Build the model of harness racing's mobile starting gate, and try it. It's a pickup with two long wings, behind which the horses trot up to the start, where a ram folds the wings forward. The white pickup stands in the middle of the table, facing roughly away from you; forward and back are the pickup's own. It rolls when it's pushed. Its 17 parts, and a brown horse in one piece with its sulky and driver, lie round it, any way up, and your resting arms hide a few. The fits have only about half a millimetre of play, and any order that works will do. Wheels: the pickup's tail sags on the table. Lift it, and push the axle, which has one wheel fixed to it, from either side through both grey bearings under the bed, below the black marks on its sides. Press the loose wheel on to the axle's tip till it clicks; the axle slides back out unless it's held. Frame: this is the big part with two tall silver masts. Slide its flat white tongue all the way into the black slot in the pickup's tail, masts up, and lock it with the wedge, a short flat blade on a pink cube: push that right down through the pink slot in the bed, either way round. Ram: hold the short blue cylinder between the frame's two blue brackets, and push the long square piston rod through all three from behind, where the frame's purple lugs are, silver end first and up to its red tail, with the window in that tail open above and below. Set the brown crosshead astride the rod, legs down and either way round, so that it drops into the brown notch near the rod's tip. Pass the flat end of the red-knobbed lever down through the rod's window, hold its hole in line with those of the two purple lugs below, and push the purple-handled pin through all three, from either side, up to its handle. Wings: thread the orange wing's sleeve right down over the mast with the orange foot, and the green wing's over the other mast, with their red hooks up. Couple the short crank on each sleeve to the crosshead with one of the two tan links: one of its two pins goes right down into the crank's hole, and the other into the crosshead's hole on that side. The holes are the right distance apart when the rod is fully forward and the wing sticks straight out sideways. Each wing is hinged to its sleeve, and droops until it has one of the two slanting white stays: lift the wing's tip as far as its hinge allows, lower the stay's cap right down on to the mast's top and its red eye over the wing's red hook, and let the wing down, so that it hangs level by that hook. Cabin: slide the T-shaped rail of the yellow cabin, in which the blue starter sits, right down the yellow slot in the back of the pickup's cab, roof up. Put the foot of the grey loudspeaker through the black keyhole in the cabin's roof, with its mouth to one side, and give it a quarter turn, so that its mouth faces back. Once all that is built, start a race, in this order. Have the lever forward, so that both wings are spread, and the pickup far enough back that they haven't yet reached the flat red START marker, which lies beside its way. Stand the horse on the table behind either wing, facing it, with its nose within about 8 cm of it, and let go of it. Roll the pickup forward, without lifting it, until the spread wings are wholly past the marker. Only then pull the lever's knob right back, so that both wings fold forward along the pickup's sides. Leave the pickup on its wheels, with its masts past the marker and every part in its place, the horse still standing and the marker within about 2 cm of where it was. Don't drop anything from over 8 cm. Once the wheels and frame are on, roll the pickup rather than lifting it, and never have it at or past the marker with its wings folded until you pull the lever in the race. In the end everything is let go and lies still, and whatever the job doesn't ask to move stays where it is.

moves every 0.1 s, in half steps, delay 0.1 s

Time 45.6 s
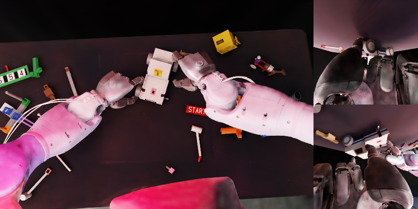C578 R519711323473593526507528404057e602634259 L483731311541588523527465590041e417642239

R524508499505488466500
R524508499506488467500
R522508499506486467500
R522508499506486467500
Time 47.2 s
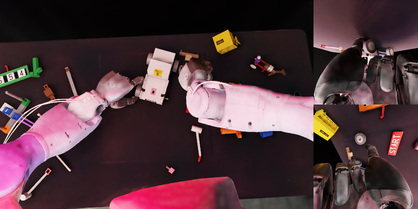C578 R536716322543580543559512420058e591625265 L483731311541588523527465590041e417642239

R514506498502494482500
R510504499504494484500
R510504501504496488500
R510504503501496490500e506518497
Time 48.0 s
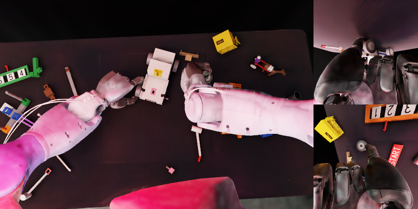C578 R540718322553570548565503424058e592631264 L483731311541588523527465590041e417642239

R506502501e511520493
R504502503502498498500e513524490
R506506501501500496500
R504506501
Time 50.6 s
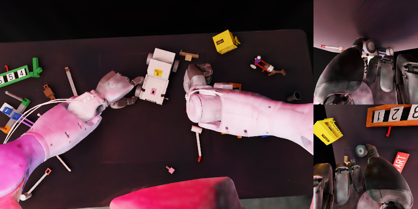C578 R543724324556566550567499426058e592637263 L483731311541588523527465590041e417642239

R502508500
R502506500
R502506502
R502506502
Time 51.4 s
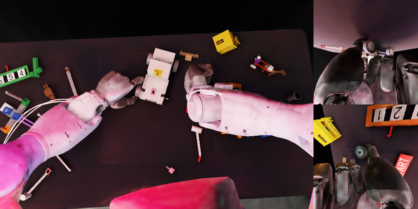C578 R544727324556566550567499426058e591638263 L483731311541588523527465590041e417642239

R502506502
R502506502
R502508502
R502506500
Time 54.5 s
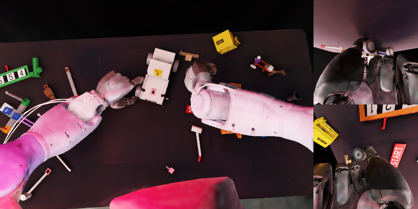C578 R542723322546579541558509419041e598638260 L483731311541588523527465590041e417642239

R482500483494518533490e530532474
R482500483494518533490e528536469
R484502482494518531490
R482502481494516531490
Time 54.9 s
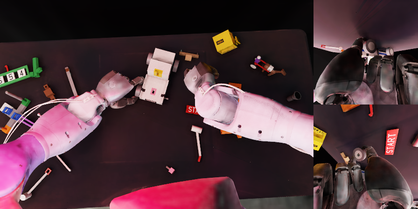C578 R538723318530590532543517412041e603643255 L483731311541588523527465590041e417642239

R482502483494516531490
R484502484494518531490
R482500483494518533490e518530470
R482500483494516533490e518532468
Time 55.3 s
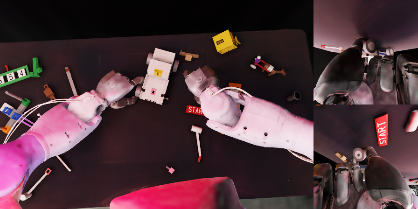C578 R534724314511596525527522406041e607647251 L483731311541588523527465590041e417642239

R484502482494516531490
R482502481494518531490
R482502483494518533490
R482502483494516533490
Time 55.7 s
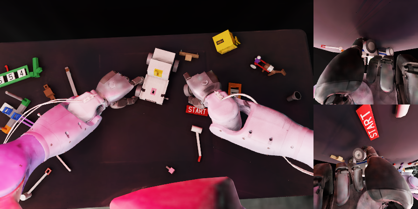C578 R530725310489597520509521403040e610652245 L483731311541588523527465590041e417642239

R482502481492516531490
R482500483492516529490
R489500490498510518490e505522478
R491500491498510518490e503522478
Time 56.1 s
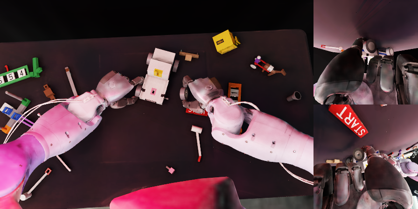C578 R527725307470594518494517402040e612655242 L483731311541588523527465590041e417642239

R488502486495512524490
R489502488495510520490
R489500490496508518490
R489500490496510518490
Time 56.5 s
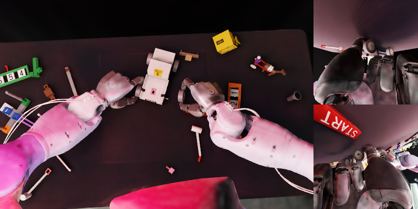C578 R524726304458589518484513402040e612658238 L483731311541588523527465590041e417642239

R491502491496510518490
R491502493498508514490
R493502495498506512490
R493502495497506510490
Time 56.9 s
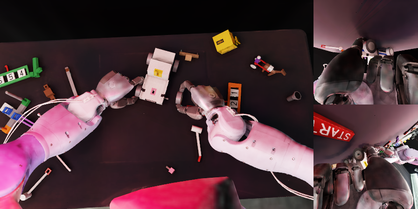C578 R522726302450584519477508403040e612660236 L483731311541588523527465590041e417642239

R492504497499504508490
R492504497499504508490e496516487
R494504497497504508490e496516485
R495504495499504508490
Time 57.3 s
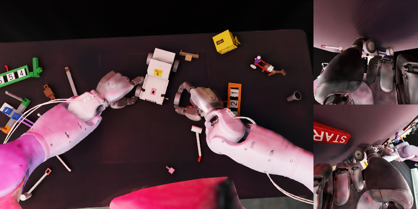C578 R521727302445581520473505404040e612662234 L483731311541588523527465590041e417642239

R496502497499502506490
R496502499
R494504499500502502490
R494506499499502504490
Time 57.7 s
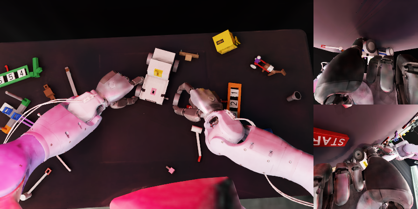C578 R520727301442579520472504404040e611664233 L483731311541588523527465590041e417642239

R496506499
R496504499499502504490
R494504499
R494506499499502504490
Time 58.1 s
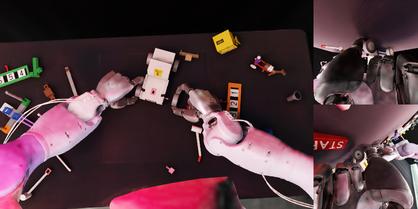C578 R519729301441578520471503404040e611665233 L483731311541588523527465590041e417642239

R496504499
hold
hold
hold
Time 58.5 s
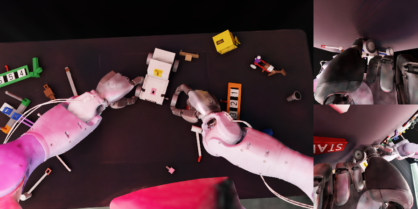C578 R518729301440577521470502405040e610666233 L483731311541588523527465590041e417642239

hold
R498504500
R496506501
R496506501
R496506499500500502490
R496506499
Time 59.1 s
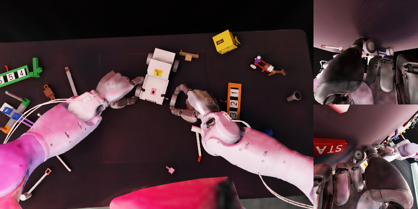C578 R517730301440577521470502405040e609666233 L483731311541588523527465590041e417642239

R498506502502500502490
R496504501
R496502499
R496500501
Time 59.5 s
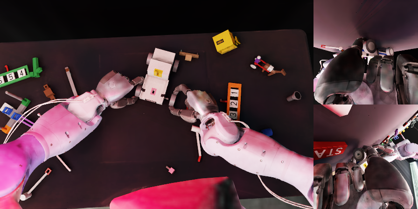C578 R517731301438576521470502405040e608667233 L483731311541588523527465590041e417642239

R496500501
R496500501
hold
R498500502
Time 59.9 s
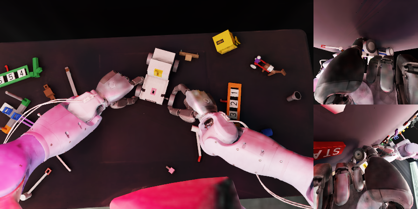C578 R516731302438576521470502405040e608668233 L483731311541588523527465590041e417642239

R496500501
R494500501
R494500501
R494500501
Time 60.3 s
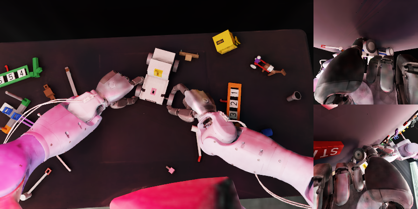C578 R515731302438576521470502405040e607668233 L483731311541588523527465590041e417642239

R494500501e493510493
R494500501e493510493
R492500503
R494500503
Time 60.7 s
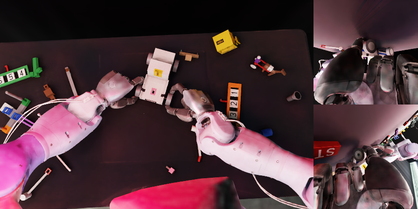C578 R513731302438576521470502405040e606669233 L483731311541588523527465590041e417642239

R494500501
hold
hold
hold
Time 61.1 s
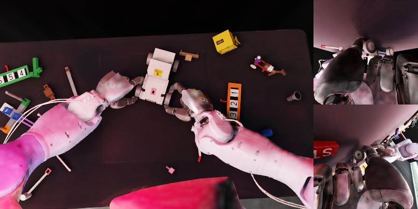C578 R512731303439576521470502405040e605670233 L483731311541588523527465590041e417642239

hold
R498500500
R496500501
R494500501
R496500501
R496500501
R496500501
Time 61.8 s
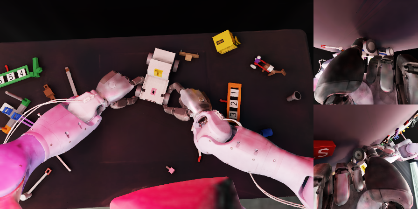C578 R511731303439576521470502405040e604670234 L483731311541588523527465590041e417642239

R496500501
R494500501
R494500501
R500500500
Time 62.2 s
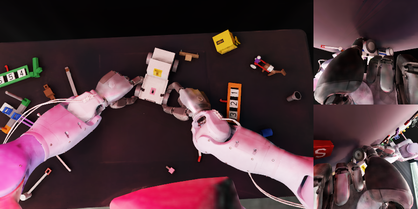C578 R511731303439576521470502405040e604670234 L482731311541589523527465590041e417642239

R500500500 L504498499
L504498499
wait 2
R500500500
R502500498
R504498499
R504498499
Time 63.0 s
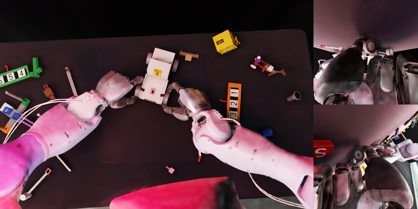C578 R511731303439576521470503405040e604670234 L482731311541589523527465590041e417642239

hold
hold
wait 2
R502500500500500500515 L500500500500500498514
R502500500500500500515 L500500500500500498514
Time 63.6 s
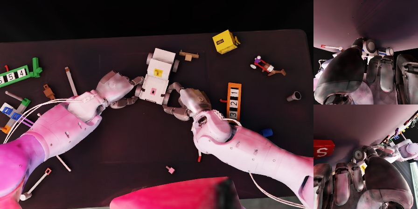C578 R511731303439576521470502405040e604670234 L483731311541588523527465590041e417642239

R500502500500500500515 L500500498500500500514
hold
L496502501
L498502500
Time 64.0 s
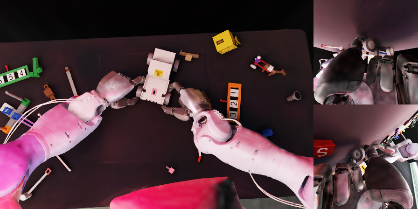C578 R511731303439576521470502405050e604670234 L483730311541588523527464589050e417642239

hold
hold
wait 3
R514462498 L481468491496496497500
R527424494 L464436483493492493500
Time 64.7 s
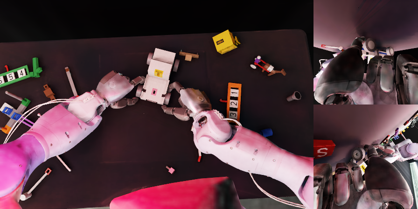C578 R512730303438576521470502405050e605670234 L483729310542588522527465590050e416641238

R520450499 L463448491490486487500
R506490501 L473474494484482484500
L485488494488488486500
L485490494486486484496
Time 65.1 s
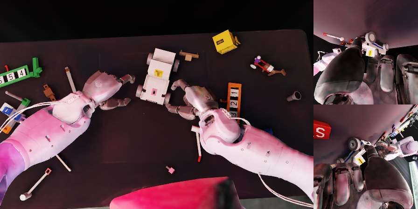C578 R514722302438576521470503405050e610666233 L476721308548586519514471595050e408636233

L483490494481480479500
L481490493481478479500
L481490493481480477500
L479490493479480477495
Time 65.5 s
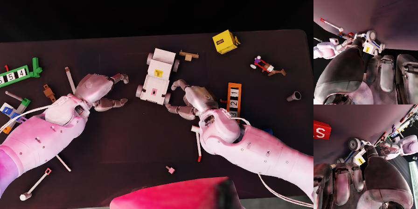C578 R514722302438576521470503405050e610666233 L473718307558580515497484599048e405637229

L479490493479478479495
L481490493479478477500
L478490495479480477500
L479490493481482477500
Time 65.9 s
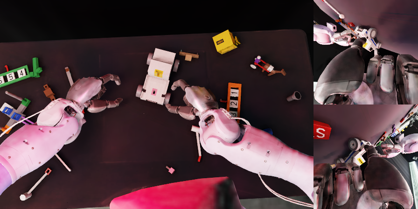C578 R514722302438576521470502405050e610666233 L469716306568572513479502598043e401637224

Re499508490 L479490493481480477500
Re497510490 L481492493479482477500
L480492495477482475500
L480490495479482475500
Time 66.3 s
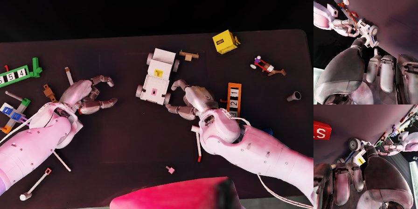C578 R514722302439576521470502405050e609667232 L464713305578561513468522592043e399638220

L479492493479482477500
L479492493479482477500
L479492493479482475500
L479494493479482475500
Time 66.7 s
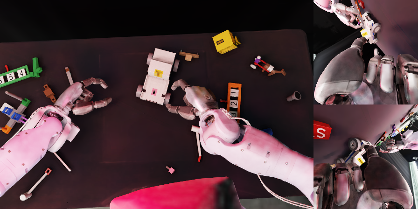C578 R515722302438576521470502405050e609667232 L460711304586548515462543582043e397638216

L479496493479482475500
L478496495479482475500
L478498495481484473500
Re497508490 L479500493481484473500
